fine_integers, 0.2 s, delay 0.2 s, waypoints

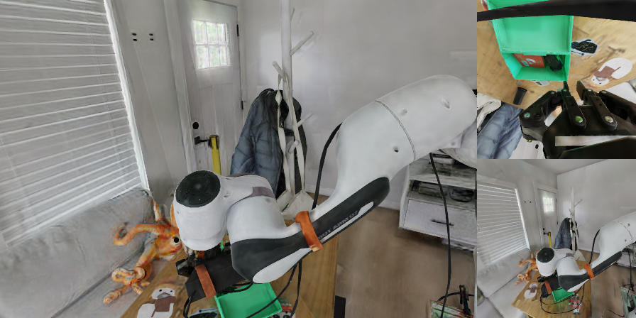R 603 191 108, 29 -30 -91, 60 79 -7, 23. Camera 250 569 597, 50 -79 -36, -86 -51 -6
60284,19139,10769,8594,26108,-2831,2342

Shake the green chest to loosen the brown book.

60659,19068,11066,8674,26029,-3052,2306
